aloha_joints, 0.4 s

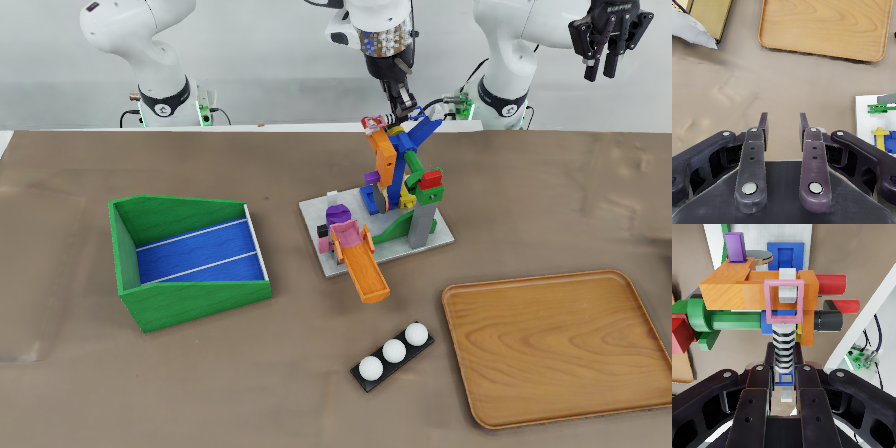R joints 42 3 9 -105 13 116 120, 338 99 255, -8 26 -96, -95 -30 0, 16. L joints -33 -60 12 -144 22 103 -35, 332 421 340, 33 9 -94, 25 -97 -1, 31. Camera 1030 -45 896, -58 3 -82, 2 100 2
[-0.583, -1.047, 0.210, -2.521, 0.385, 1.797, -0.616, 0.36, 0.733, 0.051, 0.151, -1.825, 0.225, 2.021, 2.103, 0.18]

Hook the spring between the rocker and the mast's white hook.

[-0.583, -1.047, 0.210, -2.521, 0.385, 1.797, -0.616, 0.36, 0.733, 0.042, 0.152, -1.871, 0.228, 2.058, 2.099, 0.01]
